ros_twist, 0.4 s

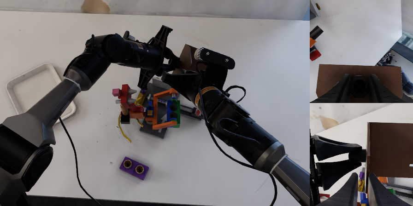R 356 -60 279, 75 28 -60, -2 -89 -45, 12. L 418 -22 243, 34 -63 -69, 67 -36 65, 22. Camera -1 -14 873, 43 4 -90, 6 -100 -2

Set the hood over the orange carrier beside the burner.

right_twist: {linear: {x: -0.002, y: 0.000, z: 0.005}, angular: {x: 0.01, y: 0.00, z: 0.00}}
right_gripper: {position: 0.011}
left_twist: {linear: {x: 0.000, y: 0.000, z: 0.000}, angular: {x: 0.00, y: 0.00, z: 0.00}}
left_gripper: {position: 0.000}
